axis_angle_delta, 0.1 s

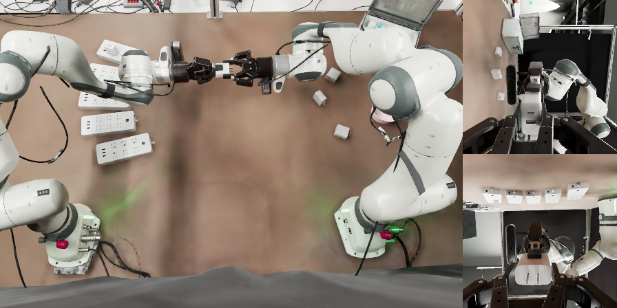R 501 -38 244, -2 100 -3, -100 -1 1, 55. L 500 -17 241, 2 -100 3, 1 3 100, 29. Camera -169 -28 1210, 34 -2 -94, -3 -100 1

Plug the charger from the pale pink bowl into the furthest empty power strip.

right position: 0.1 -2.5 0.0; rotation: 0.54 -0.08 0.84 0.1; gripper: 7.0
left position: 0.1 2.8 -0.1; rotation: 0.59 -0.69 0.41 0.2; gripper: 0.0
